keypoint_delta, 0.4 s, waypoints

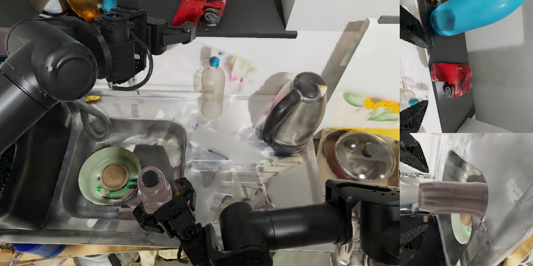R -122 727 238, -47 59 66, -81 0 -58, 94. L -70 423 534, 24 45 86, 96 0 -26, 95. Camera 820, 0 87 49, 100 0 0

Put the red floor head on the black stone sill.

R519461477503498504496498499 L500500500
